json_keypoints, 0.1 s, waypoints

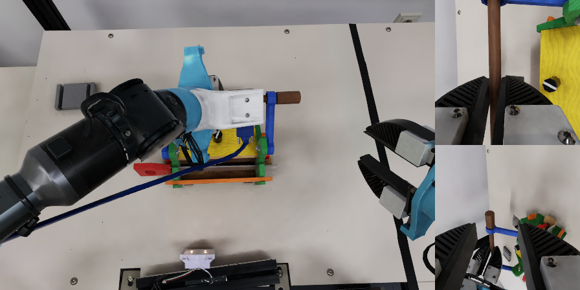R 242 -258 210, 76 32 -56, -58 -5 -81, 45. L 354 -40 154, 51 -33 -79, -84 -2 -54, 12. Camera 105 -31 619, 34 -1 -94, -3 -100 0
{"right": {"points": [151.1, -296.8, 278.0, 261.2, -256.8, 236.5, 223.6, -259.9, 184.1]}, "left": {"points": [292.8, -0.2, 248.7, 340.8, -40.7, 145.2, 367.5, -40.1, 162.2]}}

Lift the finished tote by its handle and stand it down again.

{"right": {"points": [151.3, -296.4, 278.6, 261.4, -256.3, 236.9, 223.1, -259.7, 183.9]}, "left": {"points": [297.7, 0.2, 247.0, 348.7, -40.5, 145.9, 365.8, -40.3, 156.4]}}
